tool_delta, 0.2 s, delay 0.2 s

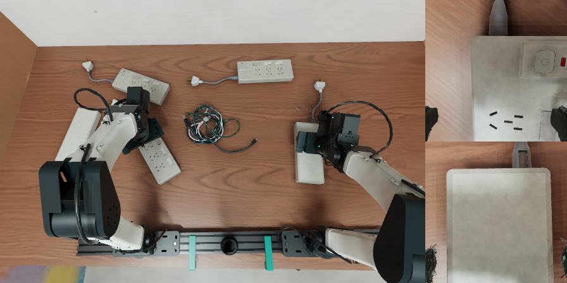R 314 737 250, 0 87 50, 100 4 -7, 92. L -263 727 252, -25 96 9, 83 16 53, 92. Camera 788, -3 95 32, 100 3 0

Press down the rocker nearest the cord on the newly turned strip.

R484501514501492501501 L507498470495510498501
